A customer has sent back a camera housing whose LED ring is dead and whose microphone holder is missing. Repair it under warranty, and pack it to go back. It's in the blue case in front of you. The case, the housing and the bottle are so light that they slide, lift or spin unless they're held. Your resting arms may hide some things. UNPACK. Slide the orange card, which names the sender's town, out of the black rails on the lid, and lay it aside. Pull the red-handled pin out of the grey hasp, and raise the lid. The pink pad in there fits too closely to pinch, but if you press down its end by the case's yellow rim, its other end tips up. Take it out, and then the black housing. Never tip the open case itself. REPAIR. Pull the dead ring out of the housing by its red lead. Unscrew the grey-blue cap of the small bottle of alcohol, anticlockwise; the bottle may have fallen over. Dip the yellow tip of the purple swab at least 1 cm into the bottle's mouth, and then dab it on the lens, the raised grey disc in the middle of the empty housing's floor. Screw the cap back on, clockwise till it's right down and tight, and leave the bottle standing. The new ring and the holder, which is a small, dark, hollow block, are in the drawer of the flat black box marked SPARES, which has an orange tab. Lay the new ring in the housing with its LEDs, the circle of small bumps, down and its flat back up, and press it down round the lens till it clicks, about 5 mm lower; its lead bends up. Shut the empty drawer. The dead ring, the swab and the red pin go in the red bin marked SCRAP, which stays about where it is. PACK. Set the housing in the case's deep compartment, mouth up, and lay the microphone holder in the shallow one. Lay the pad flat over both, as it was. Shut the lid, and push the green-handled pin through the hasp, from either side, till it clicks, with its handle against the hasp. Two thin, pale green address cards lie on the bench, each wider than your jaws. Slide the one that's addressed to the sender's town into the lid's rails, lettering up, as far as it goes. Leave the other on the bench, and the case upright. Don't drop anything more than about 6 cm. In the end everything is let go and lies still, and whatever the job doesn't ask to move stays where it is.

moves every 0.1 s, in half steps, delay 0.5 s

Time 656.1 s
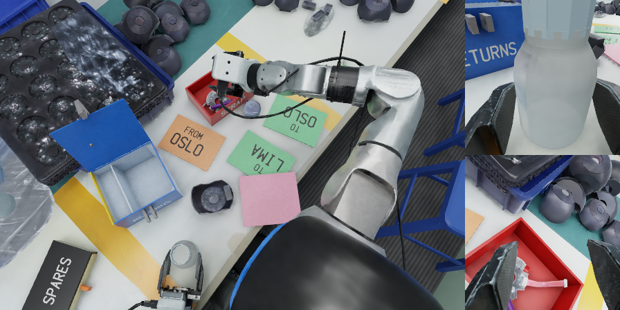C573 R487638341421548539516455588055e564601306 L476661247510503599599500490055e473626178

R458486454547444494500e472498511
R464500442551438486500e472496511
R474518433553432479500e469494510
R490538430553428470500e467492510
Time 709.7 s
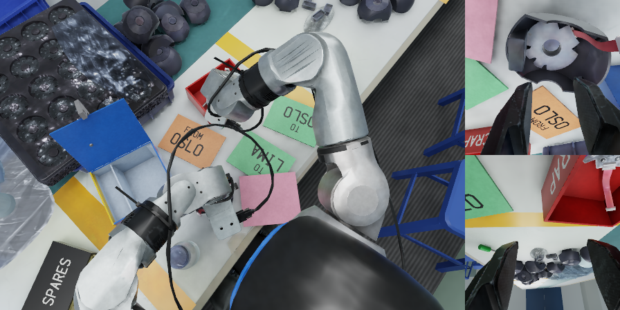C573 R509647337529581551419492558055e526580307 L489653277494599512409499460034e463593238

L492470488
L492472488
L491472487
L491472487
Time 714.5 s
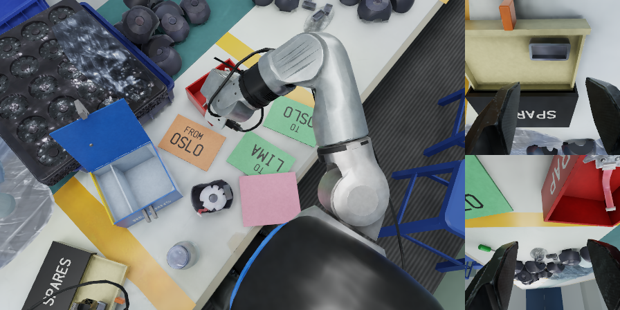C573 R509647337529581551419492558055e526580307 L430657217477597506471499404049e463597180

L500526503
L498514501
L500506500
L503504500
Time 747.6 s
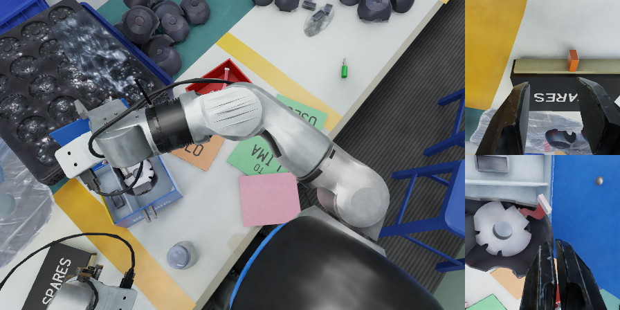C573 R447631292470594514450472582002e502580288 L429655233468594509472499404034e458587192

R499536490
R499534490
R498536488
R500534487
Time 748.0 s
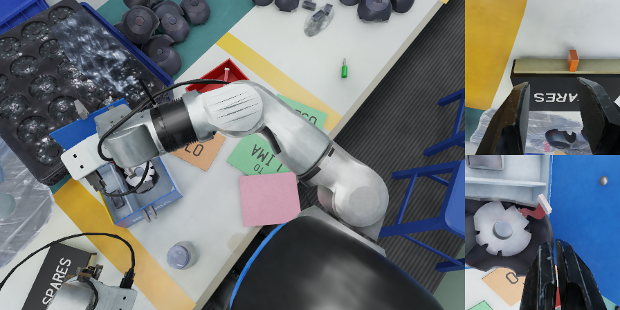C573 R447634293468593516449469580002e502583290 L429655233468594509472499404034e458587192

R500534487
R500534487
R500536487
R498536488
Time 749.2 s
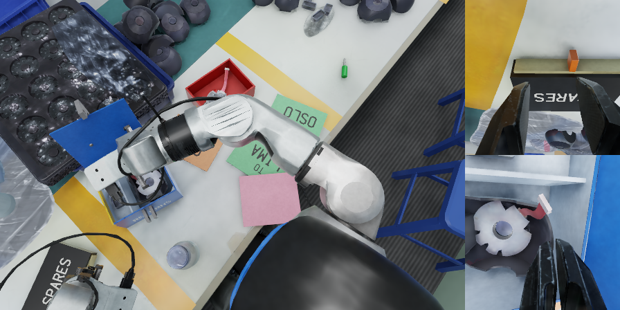C573 R448653292468593515449470581002e501594291 L429655233468594509472499404034e458587192

R502506493
R502506493
R500504494
R499502496
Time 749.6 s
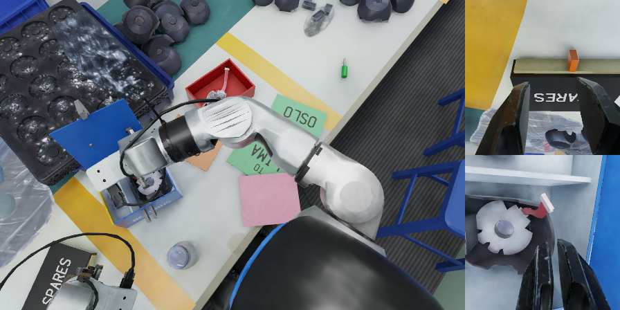C573 R447653292467593515449469580014e501595291 L429655233468594509472499404034e458587192

R500490494
R502478493
R506468492
R506464492
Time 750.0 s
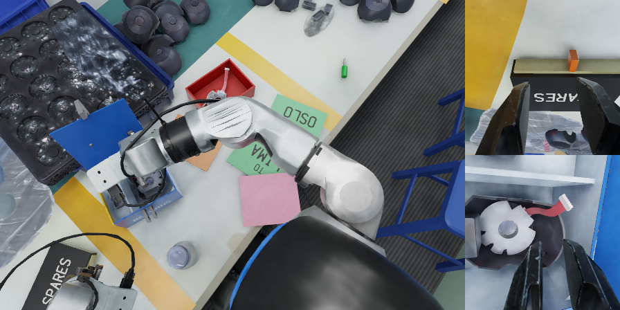C573 R447654292467593515449469580015e501595291 L429655233468594509472499404034e458587192

R506466492
R505466493
R505468493
R509468492499500498537
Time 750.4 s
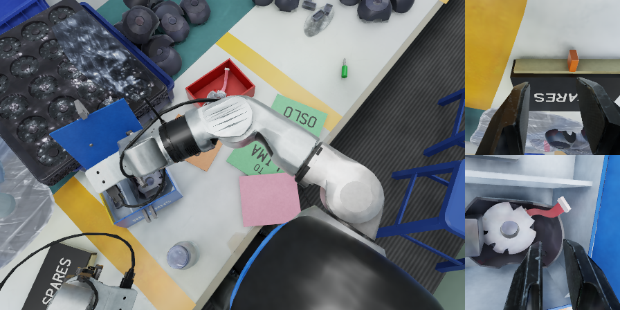C573 R448651291467593514449470580015e501594291 L429655233468594509472499404034e458587192

R513470494499500498537
R518470493497500500522
R518470493498500501505
R516470491
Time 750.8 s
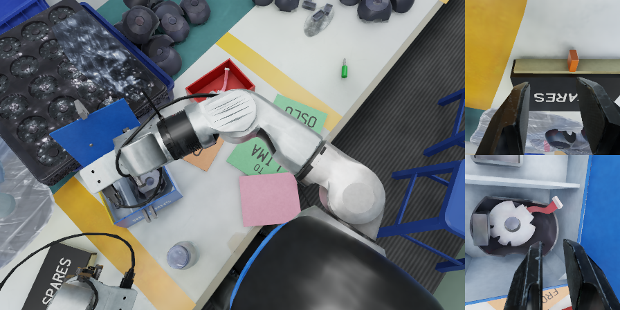C573 R448645290467593514449469580015e502590292 L429655233468594509472499404034e458587192

R510470494500500500483
R505466496500500500482
R502464499500500500490e505464490
R503474500e505468490
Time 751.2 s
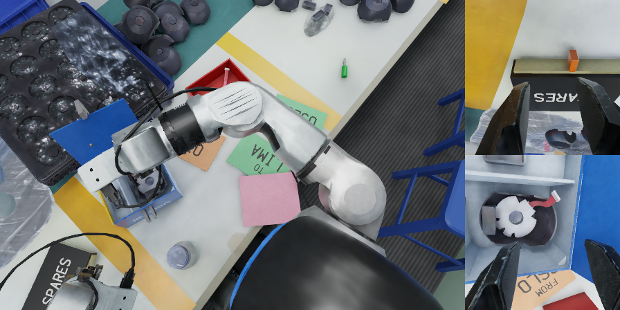C573 R450641289467593514449470581051e503587293 L429655233468594509472499404034e458587192

R503490503
R504502502
hold
hold
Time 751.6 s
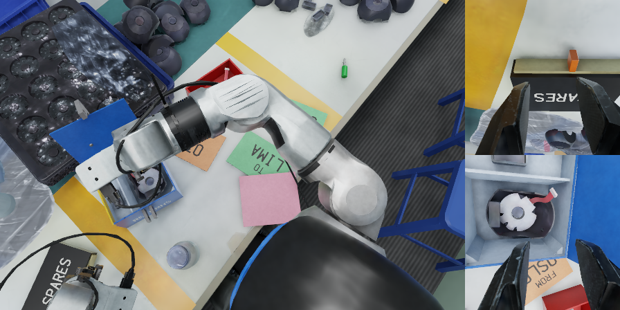C573 R452634288466593514448469580034e504583293 L429655233468594509472499404034e458587192

hold
R500498503
hold
hold
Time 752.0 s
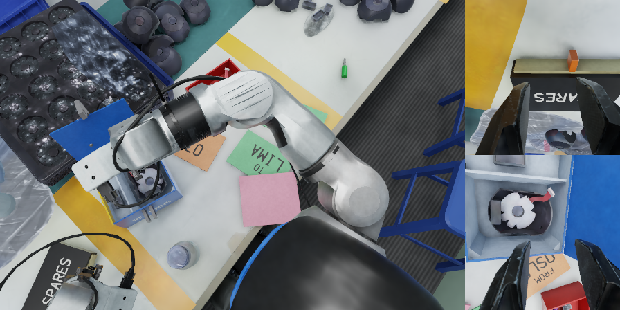C573 R452633288467593514448470580034e505580292 L429655233468594509472499404034e458587192

Re500500500
R507502499496498498500e505502506
R516506494495494497500e510504515
R525512489492488496500e518508524
R533514483490484498500e524512532
R540512482490480498500e531516537
R544510478490476501500e535518538
R549506477491474502500e541518539
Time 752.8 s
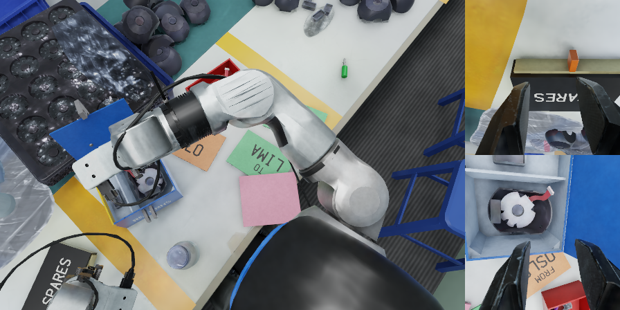C573 R453633289467594512448471581034e506581294 L429655233468594509472499404034e458587192

R554504477493474504500e547516536
R557502478497474505500e550516534
R558500482498474507500e553516531
R560498484501474507500e555516527
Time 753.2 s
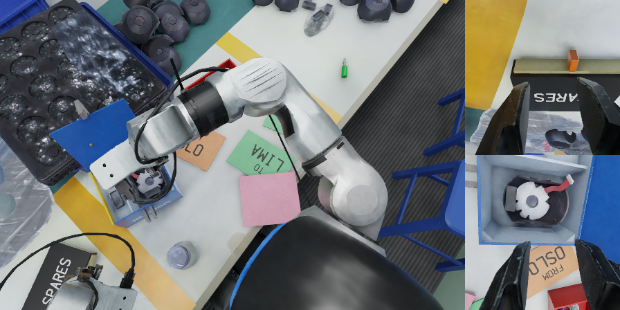C573 R460636288468595504441477577034e512583300 L429655233468594509472499404034e458587192

R558498488505476509500e553514523
R555498487508476509500e550510518
R552500490509478508500e546508514
R546500492511482507500e540506510
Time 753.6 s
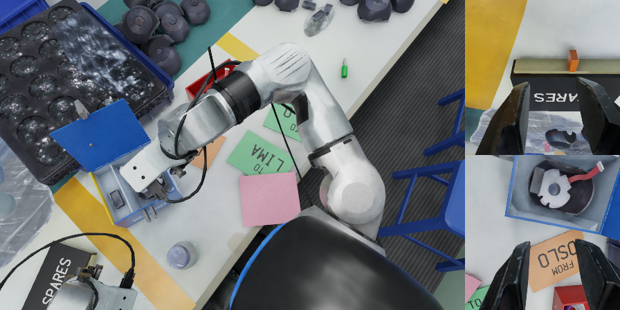C573 R469636286466594498433478571034e519585306 L429655233468594509472499404034e458587192

R542502493508484504500e534506506
R533504496507488502500e527506504
R520504496504492502500e518504503
R509504495e507504502
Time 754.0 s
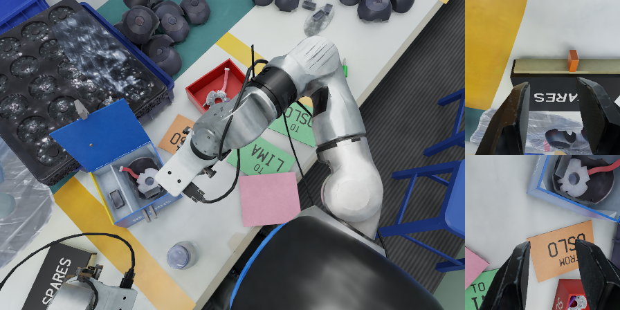C573 R481636285462592496425472560034e530587310 L429655233468594509472499404034e458587192

R505504496
R505504496
R505504496
R503506497
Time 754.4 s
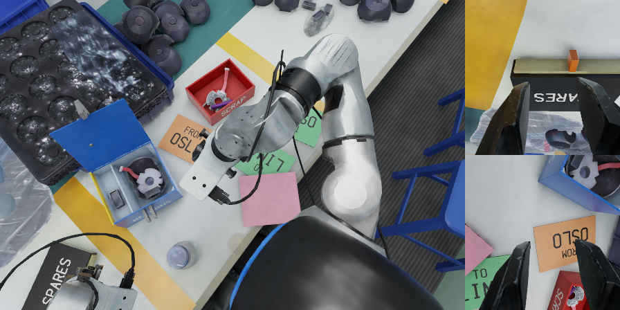C573 R487636285460592498422467553034e535587311 L429655233468594509472499404034e458587192

R503504497
hold
hold
hold
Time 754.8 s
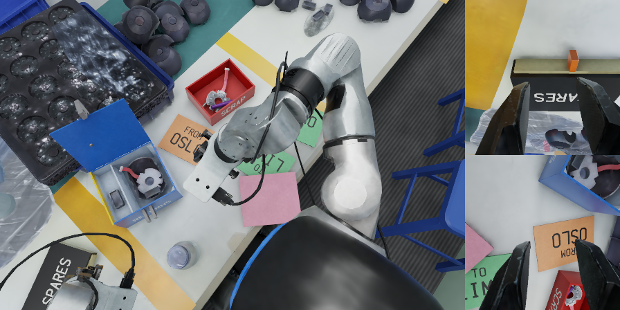C573 R487636285460591498422466553034e536587311 L429655233468594509472499404034e458587192

hold
R498500501e500502500
R493502504500502503500e501504502
R484502509499504508500e504508502
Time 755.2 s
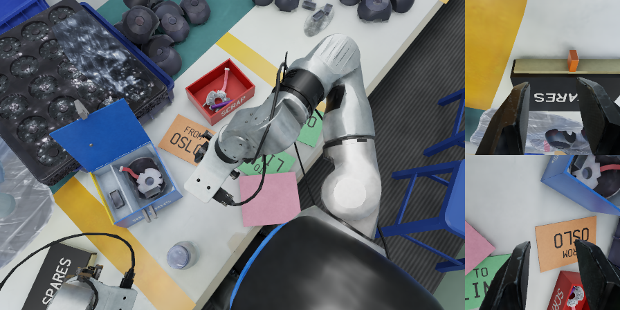C573 R487636285460592498422467553034e536588311 L429655233468594509472499404034e458587192

R476502515499506514500e507514502
R468504522501508520500e508520504
R459500529502512524500e508522504
R455498536505514527500e510526502
R452498546506516532500e513530502
R453500553509518535500e518534503
R455498562513520536500e521534500
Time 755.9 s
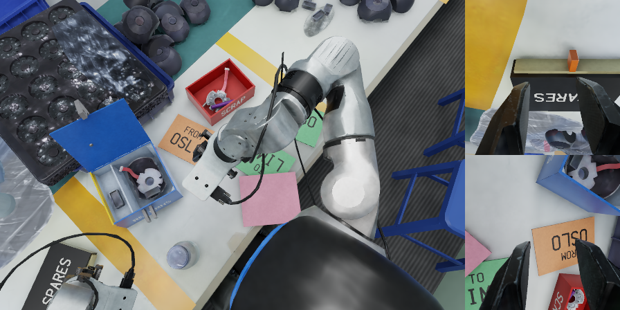C573 R486638286457590498424465555034e537590312 L429655233468594509472499404034e458587192

R459496569517522538500e523536499
R467494575521524540500e529536497
R478494582524524540500e533538496
R489492586530524538500e538536492
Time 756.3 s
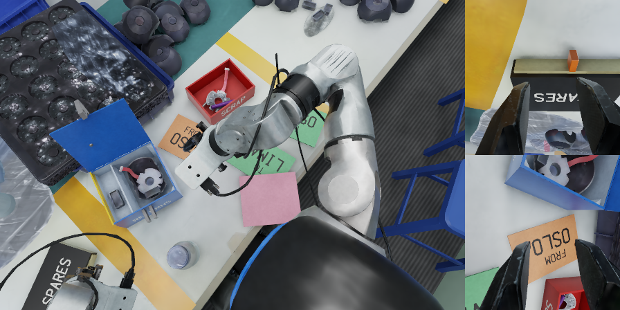C573 R478640294443582505438452562034e540596312 L429655233468594509472499404034e458587192

R500490587534522537500e541534489
R512486585538520536500e544532487
R524486577541516533500e548530483
R533482569546514529500e550526479
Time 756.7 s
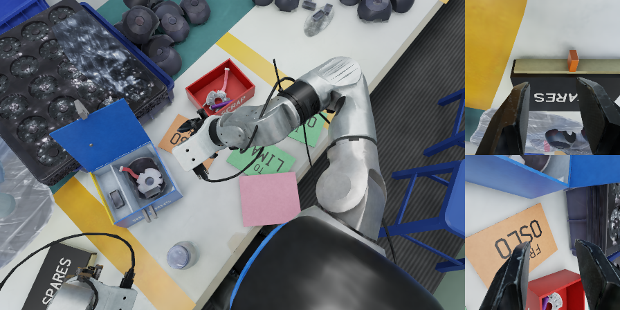C573 R474643305431570520456438565034e544602312 L429655233468594509472499404034e458587192

R542480556550510525500e552520477
R549480542552506521500e552516474
R555480524552498518500e555510472
R558480506551492514500e557504468
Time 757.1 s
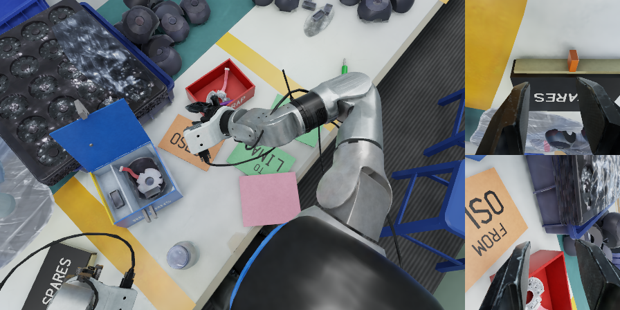C573 R478646321425549545480420556034e554610309 L429655233468594509472499404034e458587192

R558482488549484511500e555498466
R558486469546478508500e552494466
R556490452542472503500e551488464
R555496435537468500500e547482465
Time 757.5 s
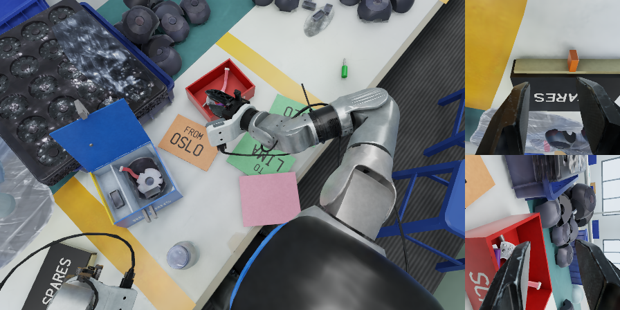C573 R489647331425527561492406532034e564614304 L429655233468594509472499404034e458587192

R553500421530464498500e544478465
R556506408523460496500e541474465
R558508398516458494500e537470466
R558510393509456492500e532468467
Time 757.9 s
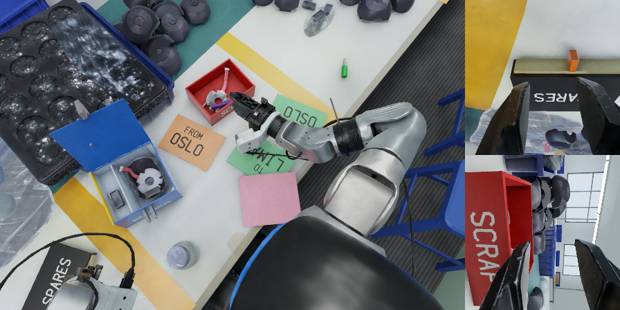C573 R500647328421511560493401508034e573613298 L429655233468594509472499404034e458587192

R560512389504456492500e529466470
R563510386498456491500e524464472
R566510386491458489500e521464475
R567506388485460489500e518462474
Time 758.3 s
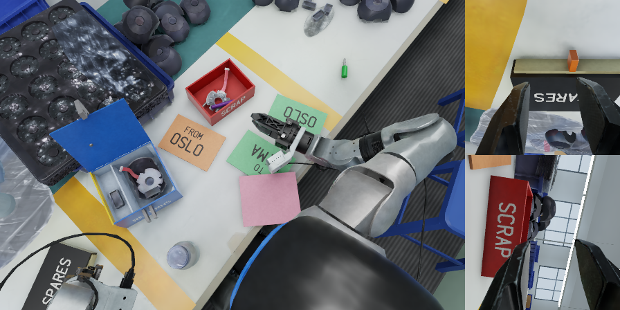C573 R513649314409504542490401487034e581609290 L429655233468594509472499404034e458587192

R564502393481464490500e513464478
R562498400478468490500e510466481
R559494408478472490500e509468482
R555492417478476490500e507470486
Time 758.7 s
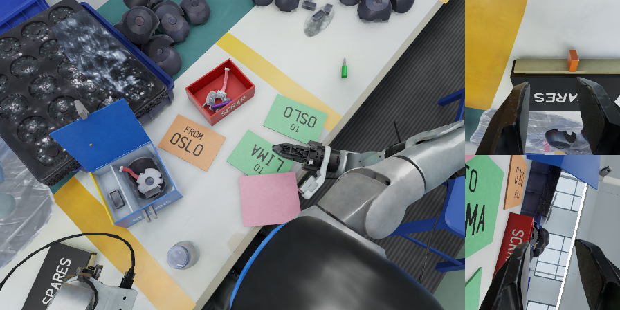C573 R525651296402509519488402482034e586603285 L429655233468594509472499404034e458587192

R548490427478480490500e504476489
R540490439479486491500e502478490
R532492452481490493500e502484493
R523494465485496495500e500490494
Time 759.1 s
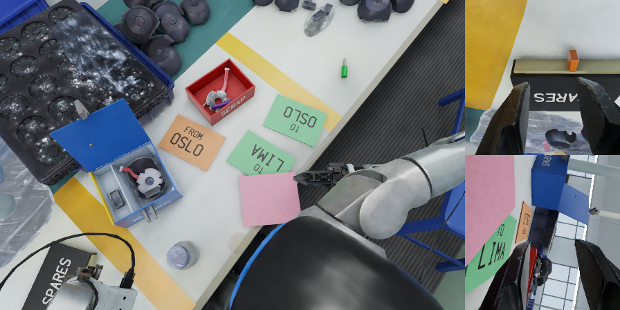C573 R535651280401515498485402487034e589597282 L429655233468594509472499404034e458587192

R516498476488498495500e502492496
R513498481490502495500
R510498484490502495500
R510498484490502495500
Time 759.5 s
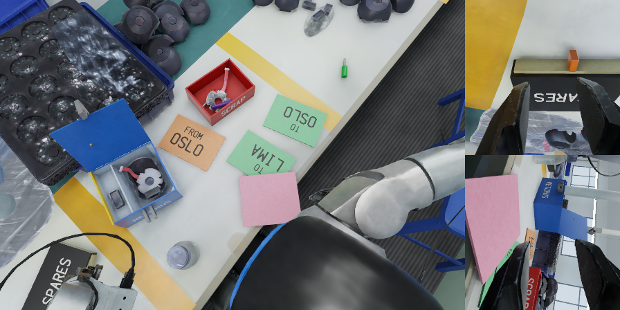C573 R541649271403518486483402492034e589594280 L429655233468594509472499404034e458587192

R508498485490502495500
R508498485490502495500
R507500486492502496500
R504500492
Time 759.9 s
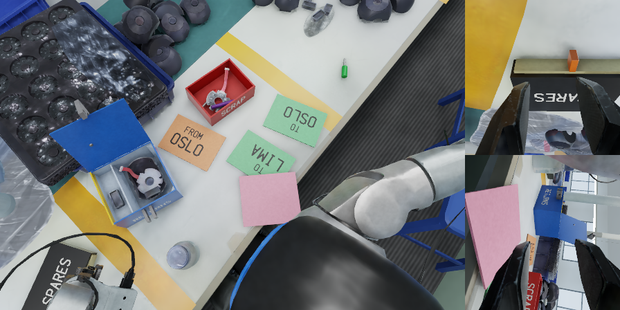C573 R542649270403518485483402493034e589593280 L429655233468594509472499404034e458587192

R502500496
hold
hold
hold
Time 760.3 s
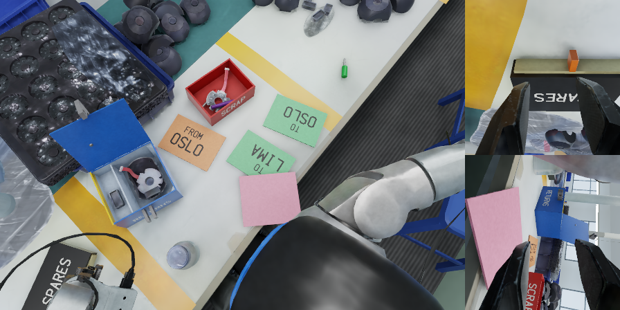C573 R543649269403519484481402496034e589593279 L429655233468594509472499404034e458587192

R500512500
R500524500
R501534502
R503536497
R505538496
R503538497
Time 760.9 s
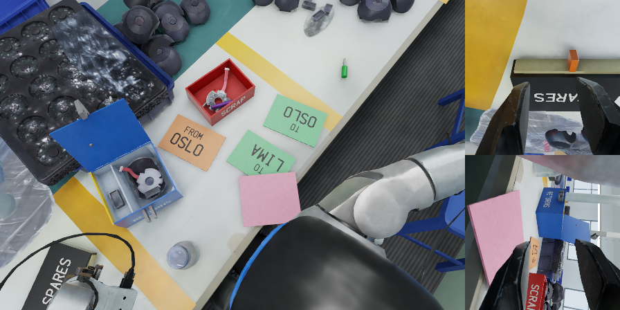C573 R543649268403519484481402497034e590594279 L429655233468594509472499404034e458587192

R504530499
R504530499
R503532497
R502536499
